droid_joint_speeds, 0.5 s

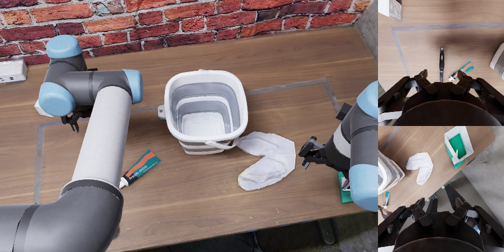R joints -205 -117 117 -89 -91 18, 323 -253 309, -3 0 -100, -67 -74 2, 85. L joints -188 -60 81 -99 -91 -5, 637 293 147, -20 1 -98, -5 -100 0, 84. Camera 92 101 1044, 48 -9 -87, -18 -98 0

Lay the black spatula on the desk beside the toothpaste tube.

[0.00, 0.00, 0.00, 0.00, 0.00, 0.00, 0.00, 0.00, 0.00, 0.00, 0.00, 0.00, 0.00, 0.01]
